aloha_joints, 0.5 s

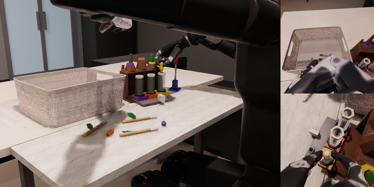R joints -50 -33 13 16 -17 15 55, 524 -131 143, -17 64 -75, 96 26 0, 12, tips 7 98 169, 9 136 178, -12 101 122, -23 102 122, -37 101 124. L joints -89 76 -84 -19 73 -7 21, 469 190 305, 80 -6 -59, -8 -100 0, 38, tips 29 104 164, 31 166 168, 30 111 106, 50 114 101, 65 118 97. Camera -250 746 357, 69 -67 -28, -70 -72 0
[-1.559, 1.324, -1.469, -0.330, 1.274, -0.124, 0.362, 0.40, 0.029, 0.104, 0.164, 0.031, 0.166, 0.168, 0.030, 0.111, 0.106, 0.050, 0.114, 0.101, 0.065, 0.118, 0.097, -0.874, -0.581, 0.232, 0.284, -0.292, 0.269, 0.964, 0.13, 0.007, 0.098, 0.169, 0.009, 0.136, 0.178, -0.012, 0.101, 0.122, -0.023, 0.102, 0.122, -0.037, 0.101, 0.124]

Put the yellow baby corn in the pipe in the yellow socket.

[-1.559, 1.324, -1.469, -0.330, 1.274, -0.124, 0.362, 0.40, 0.029, 0.105, 0.163, 0.031, 0.165, 0.168, 0.030, 0.111, 0.106, 0.050, 0.114, 0.101, 0.065, 0.118, 0.097, -0.854, -0.572, 0.237, 0.307, -0.297, 0.240, 0.942, 0.00, 0.007, 0.098, 0.169, 0.009, 0.136, 0.178, -0.012, 0.101, 0.122, -0.023, 0.102, 0.122, -0.037, 0.101, 0.124]
